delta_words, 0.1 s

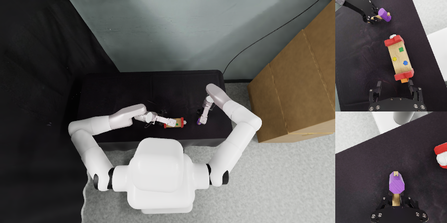R 262 1157 383, -10 96 -28, -94 -1 33, 19. L -18 1046 340, 42 87 24, -22 35 -91, 68. Camera 1189, 1 94 35, 100 -1 0

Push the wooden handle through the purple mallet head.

R right 0 tipaway 0 close 19 L right 18 down 14 near 3 tipnear 8 ccw 5 tipleft 3 open 1
